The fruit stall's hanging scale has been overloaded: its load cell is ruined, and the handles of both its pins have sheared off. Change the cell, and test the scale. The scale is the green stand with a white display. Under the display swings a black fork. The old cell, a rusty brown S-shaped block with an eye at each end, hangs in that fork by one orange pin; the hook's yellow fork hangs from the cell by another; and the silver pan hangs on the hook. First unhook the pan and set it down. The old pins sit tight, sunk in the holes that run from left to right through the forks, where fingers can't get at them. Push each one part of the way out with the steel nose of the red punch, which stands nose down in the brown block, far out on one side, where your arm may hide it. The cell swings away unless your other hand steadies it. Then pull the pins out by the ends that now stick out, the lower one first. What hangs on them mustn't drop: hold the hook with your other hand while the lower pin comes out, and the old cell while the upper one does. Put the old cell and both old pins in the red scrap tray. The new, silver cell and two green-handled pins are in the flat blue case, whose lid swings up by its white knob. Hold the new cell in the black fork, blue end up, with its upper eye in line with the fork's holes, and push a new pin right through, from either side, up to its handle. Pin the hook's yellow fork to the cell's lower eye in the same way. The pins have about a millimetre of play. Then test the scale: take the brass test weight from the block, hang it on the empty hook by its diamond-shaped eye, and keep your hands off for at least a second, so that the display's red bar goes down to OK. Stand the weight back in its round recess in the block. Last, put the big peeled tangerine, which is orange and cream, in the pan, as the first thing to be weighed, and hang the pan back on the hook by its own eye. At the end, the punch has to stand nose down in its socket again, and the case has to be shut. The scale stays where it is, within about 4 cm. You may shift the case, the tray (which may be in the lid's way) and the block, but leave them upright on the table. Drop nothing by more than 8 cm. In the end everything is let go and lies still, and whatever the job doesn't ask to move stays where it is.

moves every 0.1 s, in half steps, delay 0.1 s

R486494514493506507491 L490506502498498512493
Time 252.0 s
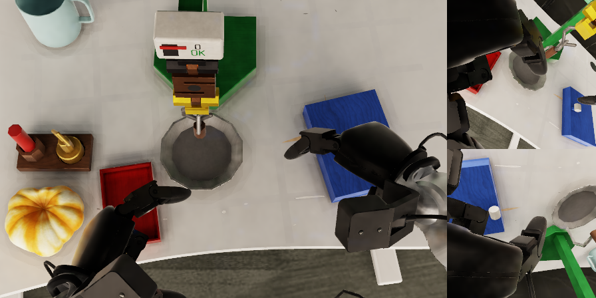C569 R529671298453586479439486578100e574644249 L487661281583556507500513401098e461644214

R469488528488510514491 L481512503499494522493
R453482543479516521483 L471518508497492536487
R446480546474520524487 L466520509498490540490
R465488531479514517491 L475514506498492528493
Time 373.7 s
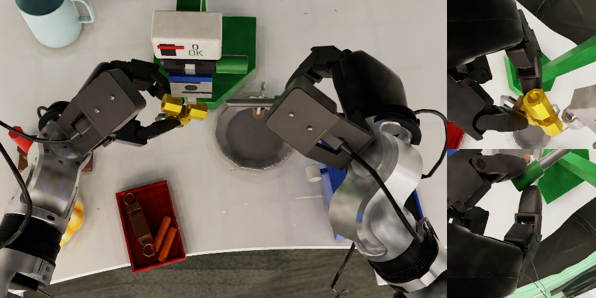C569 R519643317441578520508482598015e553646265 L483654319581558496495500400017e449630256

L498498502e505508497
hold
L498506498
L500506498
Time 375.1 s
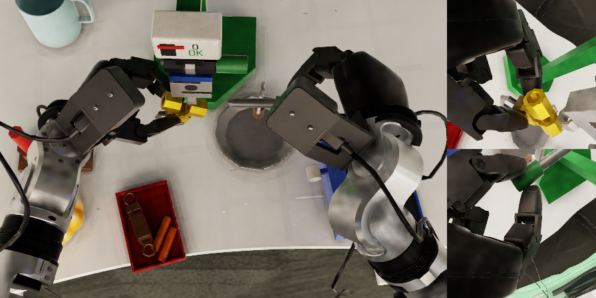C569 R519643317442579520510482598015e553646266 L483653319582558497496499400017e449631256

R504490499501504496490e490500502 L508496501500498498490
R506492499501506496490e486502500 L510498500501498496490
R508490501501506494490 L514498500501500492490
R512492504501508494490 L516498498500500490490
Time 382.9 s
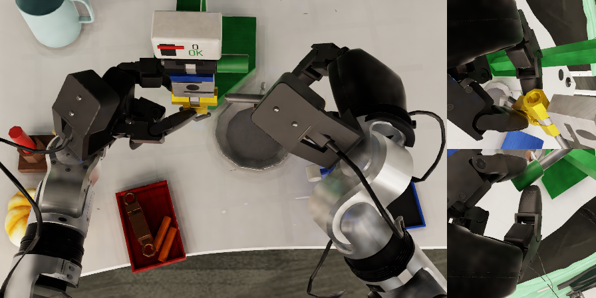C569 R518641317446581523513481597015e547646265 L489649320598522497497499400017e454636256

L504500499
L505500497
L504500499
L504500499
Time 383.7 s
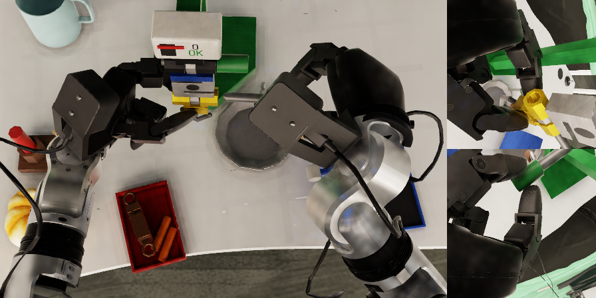C569 R518641317446581523514481597015e546646265 L489649319598521496497499400017e455636256

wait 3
R498500500500500498490
R498500500499500496490
R500500500499502494490 L500500502
R496500501
R490500500
R488500500
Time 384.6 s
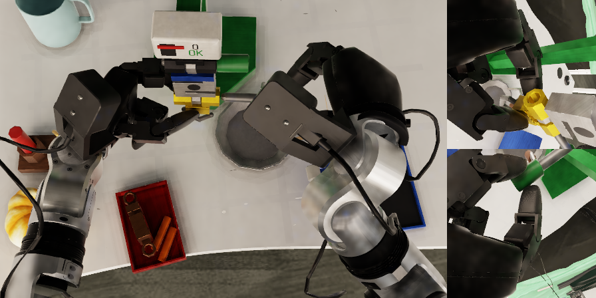C569 R517641317448582523514482597015e545646266 L489649319598520496496499400017e455636256

R488500502
R488500502
R488500500
R488500500
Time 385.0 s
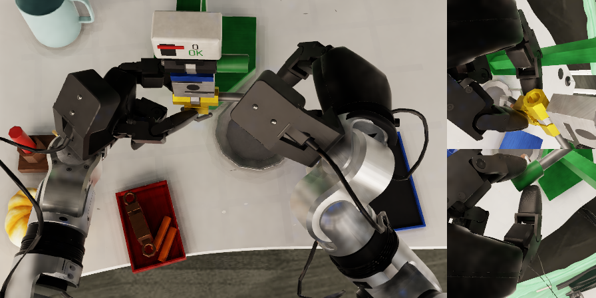C569 R514641317448582523514481597015e543645266 L489649320598521497497499400017e455636256

R488500502
R488502502
R494502501
hold
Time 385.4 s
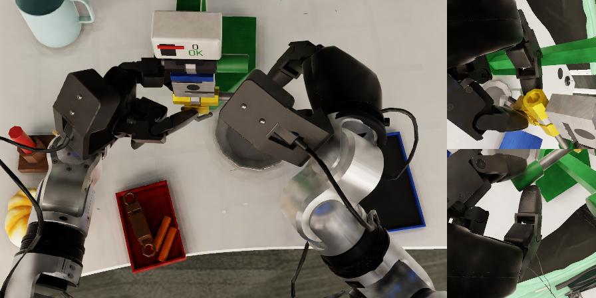C569 R512641317448582523514481597015e542645267 L489649320598521497497499400017e455636256

hold
hold
R504498501501500494490 L504500499501500496490
R508496499499500492490 L508502499499500492490
R512492500500500488490 L514502498500500488490
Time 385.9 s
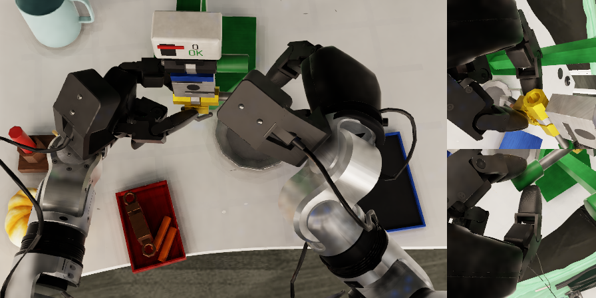C569 R513641317449583523514481597015e542645267 L490649320598520497497499400017e455636256

R512490500500500486490 L514502498498500484490
R510492500500500488490 L510502498498500486490
R510492500500500488490 L510502498498500486490
R510490500500500486490 L512502498498498486490
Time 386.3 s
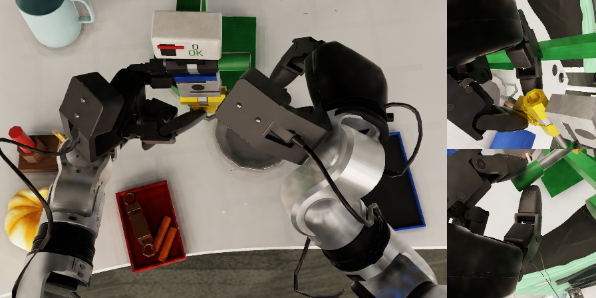C569 R514639317455586523512480597015e542644269 L492649319599512496496499400017e457637257

R508492501500500488490 L509500497498498488490
R508492501500500490490 L508500499498498490490
R510492502500500490490 L508500499498500490490
R508494501499500492490 L508500499499500492490
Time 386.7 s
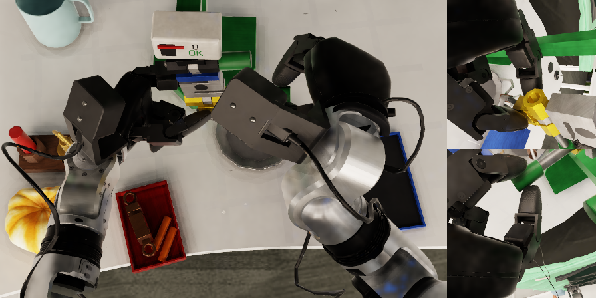C569 R515638317460589523510479597015e542643270 L494649319600506496496499400017e458638256

R504498501 L504502499
hold
hold
hold
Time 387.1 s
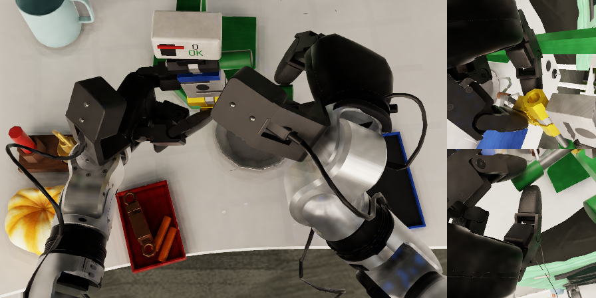C569 R515637317462590523509479597015e543642271 L494649319600505496496499400017e459638257

R498500502
R492502501
R488502500
R486502500
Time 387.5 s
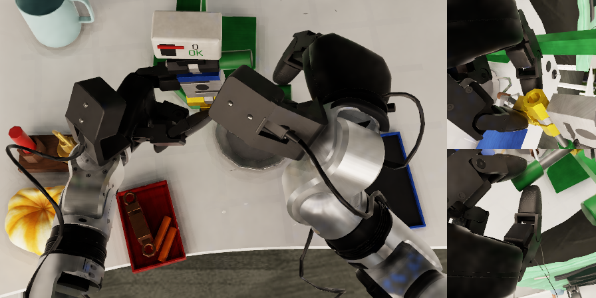C569 R515638318462590523510480597015e543642272 L494649319600504497497499400017e459638257

R484502500500498500490
R482500497 L505500497
R480500497498494502490 L505500497
R480500497
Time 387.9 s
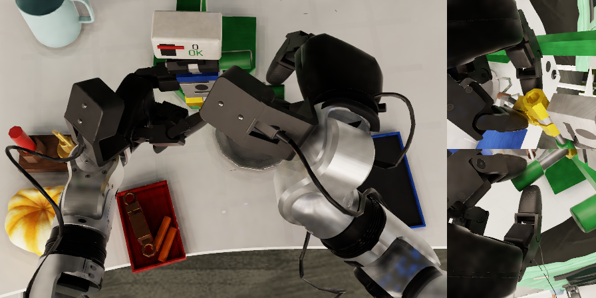C569 R512638318462590522508480598015e542642272 L495649319600504496496499400017e459638256

R482502499e481502493
R480502499e479502491 L496502501
R480502499 L496502501
R482504499500500500490 L496502501
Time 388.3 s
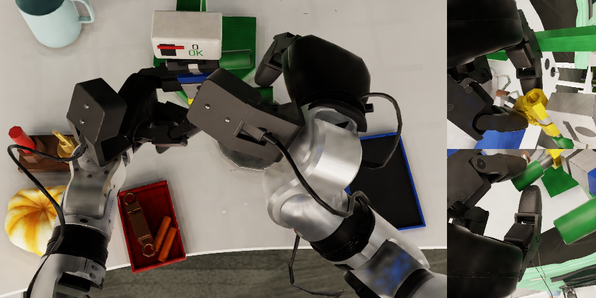C569 R510638318462590522508480598015e539642271 L495649319600504495495500400017e459639256

R482504499
R482502499
R482502499
R480502499
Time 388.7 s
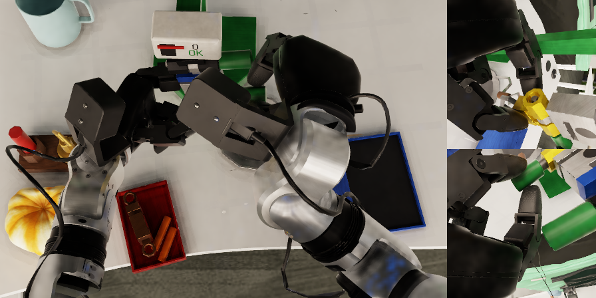C569 R507639318463590522509480598015e537641271 L494649319600504496496499400017e459638256

R484502498
R488500496
R492500497
R492500497
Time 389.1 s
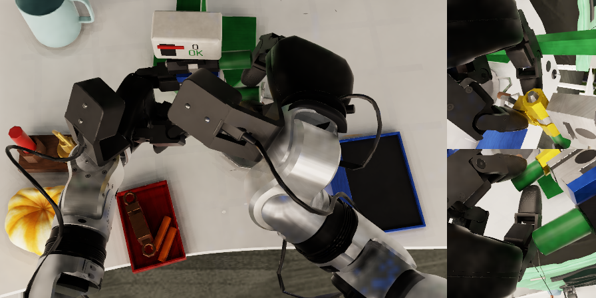C569 R506639318463590523509479597015e536641271 L494649319600504497497499400017e459638256

R492500497
R492500497
R494500497
R494500497
R494500497
R496498497
R500498498498498500514 L502500500498500498490
R506498499498500498500 L500502498
R508498499500500498513
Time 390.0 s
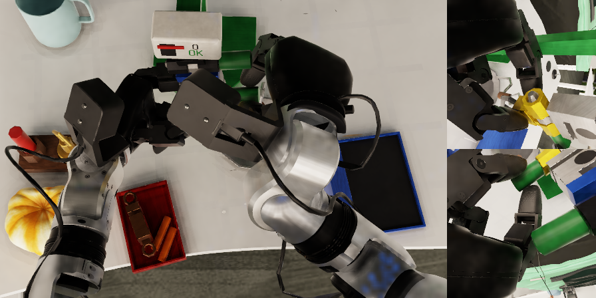C569 R506639318463590521508481598017e537641271 L494649319600504496496499400017e459639256

R514498502502502498508
R538496500499502508508 L496502501
R563492499498502514507 L496502501
R580502490493500507509e559520483 L490502502499496506490
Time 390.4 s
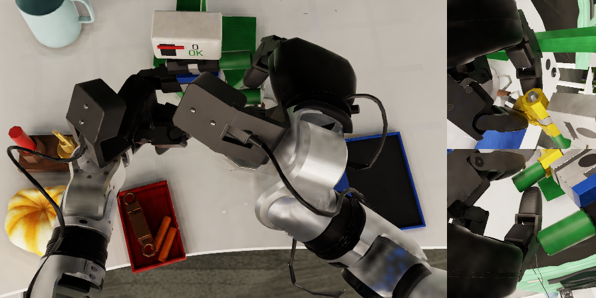C569 R510639317460590520507482598021e542641272 L495649319600503496496499400017e459639256

R580514482490496497508e562520477 L483502504500496512490
R563514485493496491507 L486502502500498512490
R555522482495492481510 L486502502502500514490
R550534475490490472509 L484500502502500516490
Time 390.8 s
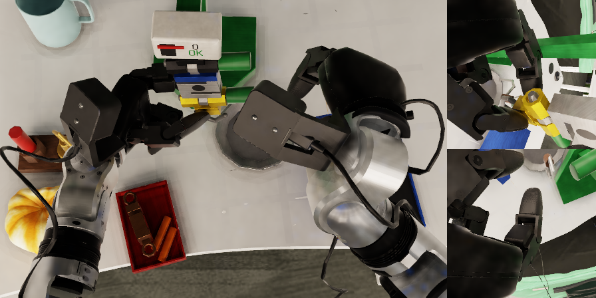C569 R520642313463592513502487599025e552644269 L492649319600508497498498400017e457638256

R559546471489488464512 L479500503501500520490
R555546470490486462511 L479500503501500520490
R551550469490486462513 L485500504502500514531
R547550469490486462511 L491500503503500509531
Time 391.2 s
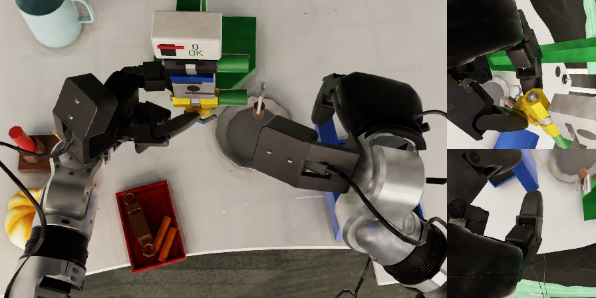C569 R529651307483599502491496599032e559645265 L489649319598517497497498400018e455636256

R516552476494492473510 L496500501501500504525
R486550484498496486508 L495498503501498504517
R484532496503502492506 L467494505501498504512
R504514503505504493505 L439490505501498506509
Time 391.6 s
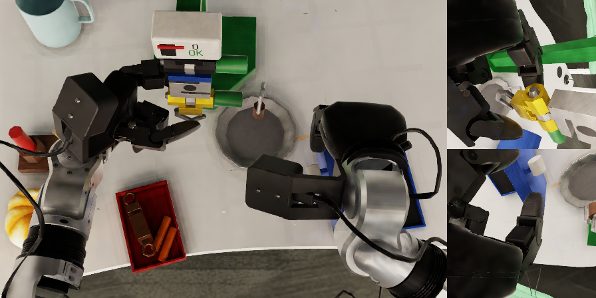C569 R528660303493600497484502599037e561646261 L489649319598519496496498400036e454635255

R515502506505506495505 L418494506497490518507
R515500506503506496505 L416500505496482528506
R515500506503506496505 L431508504495478536505
R515498506504506499505 L445512502494476538505
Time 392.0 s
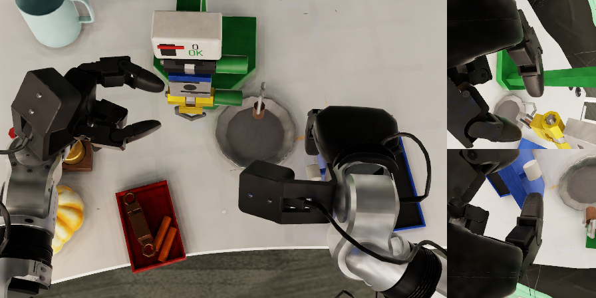C569 R528660303495600498484502599037e561647260 L475649319595532503504496400038e449632254

R512498504504506499505 L454516499494476542505
R508498503502504500505e511494510 L458518500492476541505
R504496503e510492512 L460518500492476541505
L458520500492476541505
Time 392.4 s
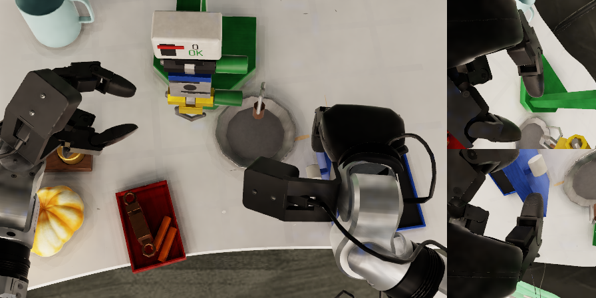C569 R530659304496600501487499599038e561647260 L468652319583554512518494402038e445629251

R497504495 L456520499491476543505
R498504498 L454518499493476543505
L452518499493474543500
L451516501493474543500
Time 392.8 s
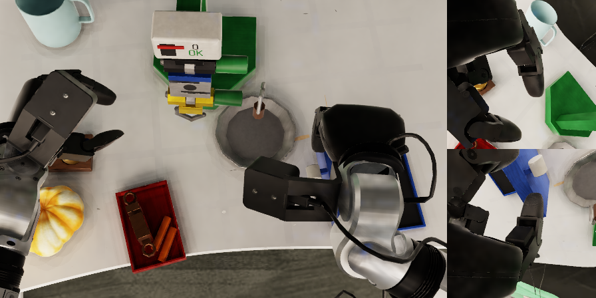C569 R529660304495600499487500599038e562646261 L462656318566573518532495405038e442627249

L449516502493474545500
L447514502493474545500
L447514500495474546500
Re506492511 L445514500495474546500
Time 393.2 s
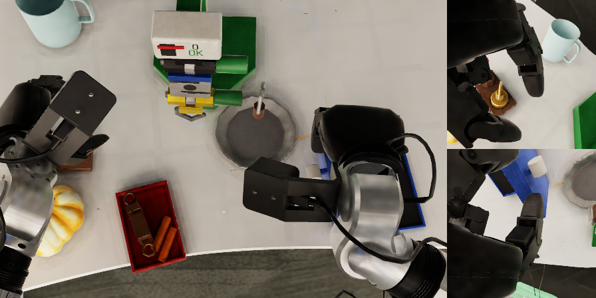C569 R529660304495600499486501599038e562646262 L456659318544587521544499410038e442626250

Re508492511 L445514500495474546500
L449514502493474545500
L449518500493474545500
L447522500495474544500
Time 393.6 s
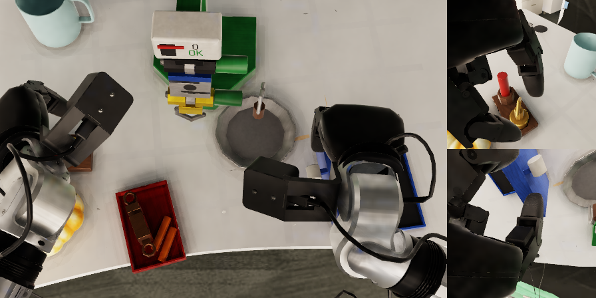C569 R529660304495600499486500599038e563645263 L450662318519596521554508416038e444626253

L454518499497480532500
L465516501499488520500
L473516502500492512500
L479516505503494509500
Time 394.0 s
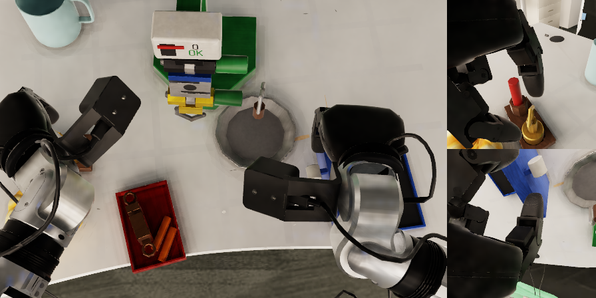C569 R529660304495600499487501599038e563645263 L446666317506598519558512420039e446628255

L481516503503496509500
L482514501503496509500
L482514501501496508500
Re507494509 L482514501501496506500
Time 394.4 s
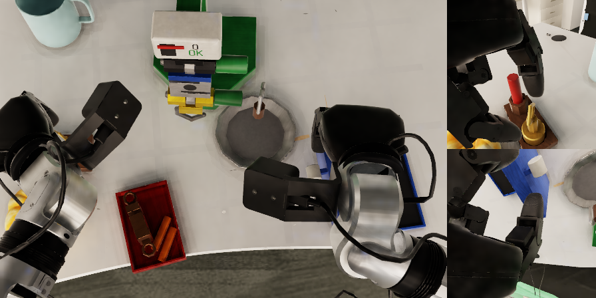C569 R529660304495600499487500599038e563645263 L445669317504598519559513420039e447629255

Re506492511 L484514502501496506500
L486506502503496507500
L486502502501498506500
L486498502501498506500
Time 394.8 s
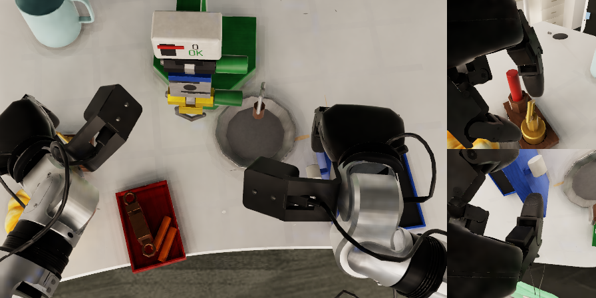C569 R529660304495600499486500599038e564644264 L445671317503598519559514421039e448630255

L486498500
L486496502501498504500
L486494502
L488496502
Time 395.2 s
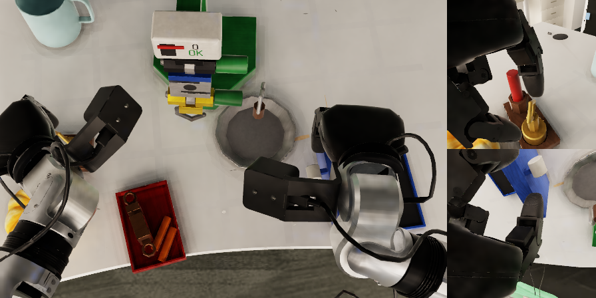C569 R529660304495600499487501599038e564644264 L444672317502598519559514421039e448630255

L492496501e505506497
L496498501
hold
hold
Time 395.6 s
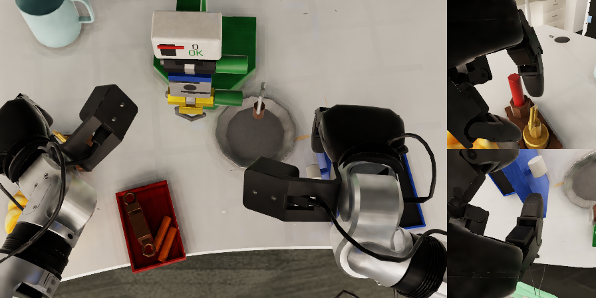C569 R529660304495600499487501599038e564644264 L443671318501598520559516421039e448630255

hold
hold
hold
hold
hold
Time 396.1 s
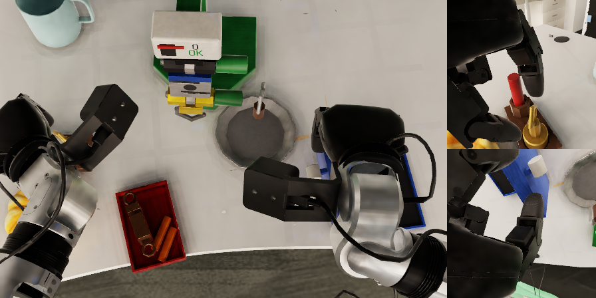C569 R529660304495600499487500599038e564644264 L443671318501598520559515421039e448631255

R496514499 L500516502
R490530498 L501532506
R486542498502502500500 L501544508
R486544498 L499548508
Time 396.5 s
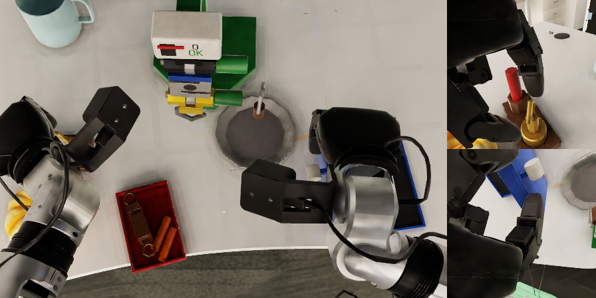C569 R528664304495600500487500599038e563645263 L444675318501598520560515421039e451632256

R490530498502500500460 L499548508500500502500
R496514499500500500460 L503552505
R498504498500500500472 L501532504498500502460
R498502498500500500487 L497512504499502504460
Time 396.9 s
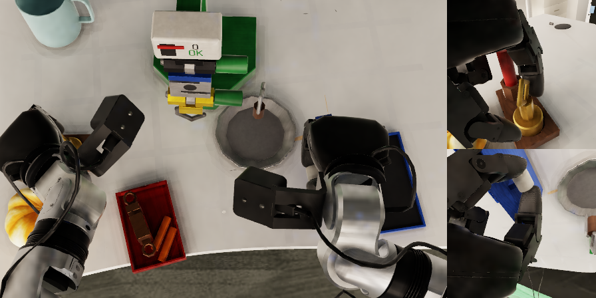C569 R527667304495600500487499599016e561646261 L444683319501598519561514422030e454634258

R498502498500500500487 L497500504501502504472
R498502498500500500487 L503498505502502502490
R524492502 L504498503502502502490
R550482506 L504498503500502500490
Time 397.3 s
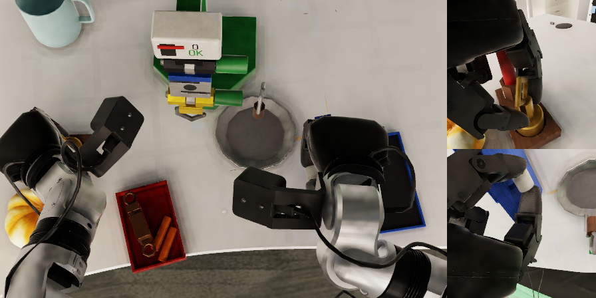C569 R528667304495600501487499599016e564645261 L443684319500598519561515422014e455634258

R571480511 L508476503500508500490
R579486512495500503490 L510456502500512500490
R583496513 L523460506502526500490
R583504513495498503490 L535478507502536498490
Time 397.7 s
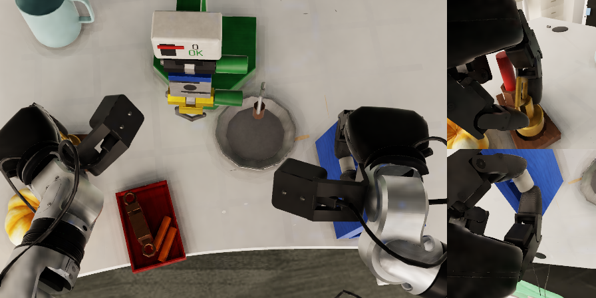C569 R542664306496600502488498599016e573642258 L444679319501598519556515418014e452633257

R577518512495498505490 L543496507502546498490
R573526513495498507490 L541500508504548501490
R569538515497498508490 L543502509504550501490
R565546514497498508490 L543504509502548498490
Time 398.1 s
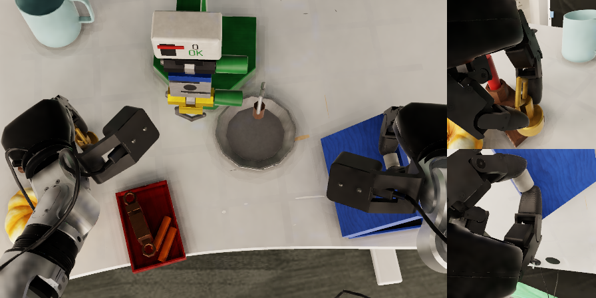C569 R555669308495600499488500599016e580638251 L452680320507598517531514406014e450632256

R553550510499498506490 L537500510502548500490
R543552509 L537500512504548499490
R534550505 L541500510504548499490
R528548504 L547504511502546498490
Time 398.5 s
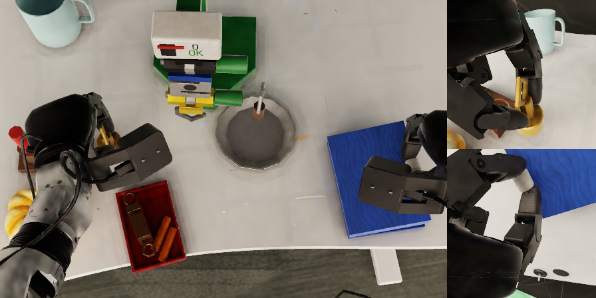C569 R564679309493600498487501599016e582638248 L458681321511598515503515401014e451631258

R518528503 L567504512502534498490
R510512502 L577504514500522498490
R507504497 L563502514502510498490
R507504497497504504531 L539510512
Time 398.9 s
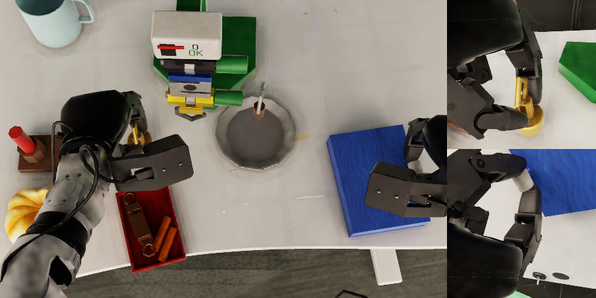C569 R565681310493600500485499599017e581638248 L471683323514598512486515402014e455632261

R507504497497504504531 L515522510
R507504497498504502524 L501518508
R504498501500502502516 L497506506
R502470502500502502511 L498498502500498500540
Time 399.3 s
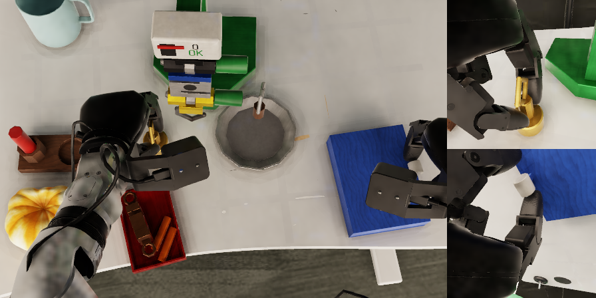C569 R565683309492600498486500599034e582638248 L473686324515598514485516402014e459633263

R502442502500500502508 L500498502500498500540
R496418501501500506507 L500498502500498498539
R490412500502502512506 L500498502500498498527
R492436501502502512505 L500498502500498498519
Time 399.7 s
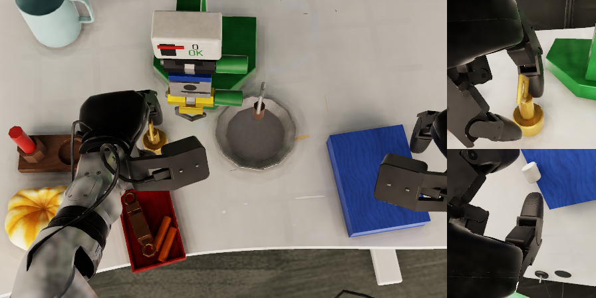C569 R565672309489599497486502599037e584635247 L473686324514598514485516402043e459633263

R487446494501504522505 L498496502500492490513
R482450487497504532505 L498494500499486480510
R476444482498506542505 L498490500497480469507
R474444484499506544505 L496490497497476465506
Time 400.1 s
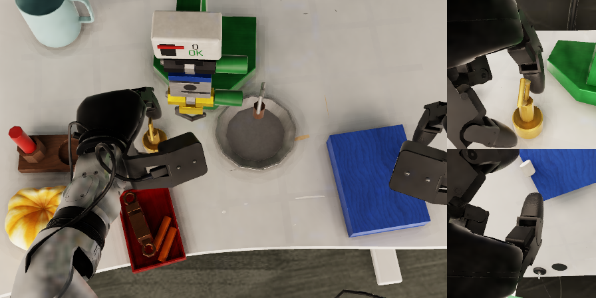C569 R562664306472596495488502599038e585635245 L472685324521597515493517402050e458633262

R474446482499506546500 L498488498498476463506
R474446482499504546500 L498488498498476461505
R474448482497504544500 L498486500498476463505
R478454485498504538500 L498488500499478467505
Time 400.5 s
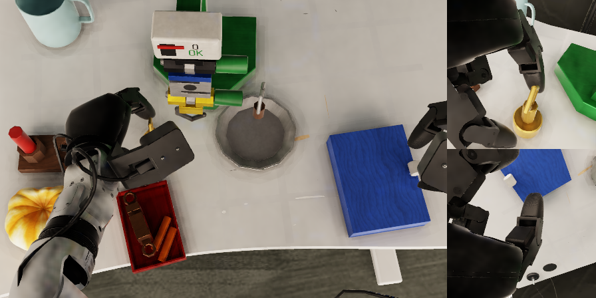C569 R557655303447584495491501600038e583636242 L471683324538591518510515402051e457634260

R484464487499504530500 L498490498498482473505
R486472488498504524500 L496492497498484475505
R488476488499502520500 L496492497497486477505
R489480490497502518500 L496494497499488480505
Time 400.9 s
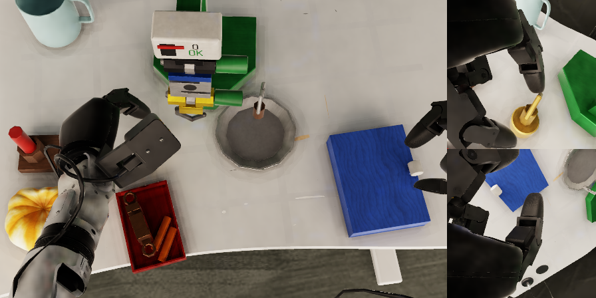C569 R554650301434575496494500600038e582638240 L471682323549585521522512403051e456635258

R491484491498500516500 L496494497498490484505
R493488495498500512500 L499496496500492488505
R496492497501500506500 L497494495499488480505
L495492495498482471505
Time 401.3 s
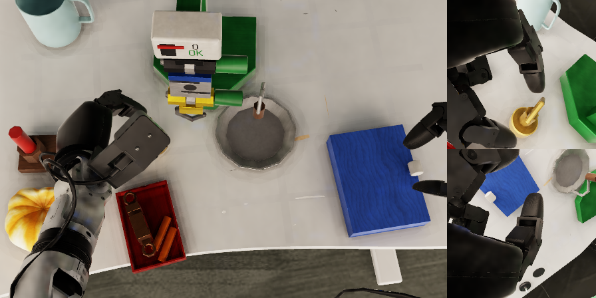C569 R553648300428570495494501600038e581639239 L470681323554580524529509405051e456636257

L492490497499478467505
L495488495499480467505
L496492497499486480500
L500494498500494490500
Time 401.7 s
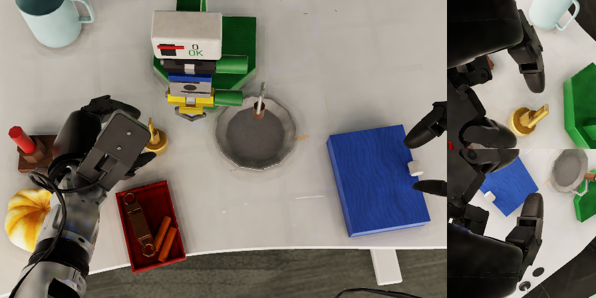C569 R553648300428570496494500600038e581639239 L469680322564571530541502409051e456637255

hold
hold
hold
hold
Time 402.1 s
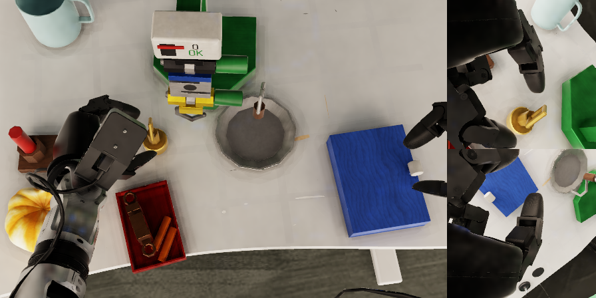C569 R553648300428569496494500600038e581639239 L469680322564570530541502409051e455637254

hold
hold
hold
L506508503500500498496
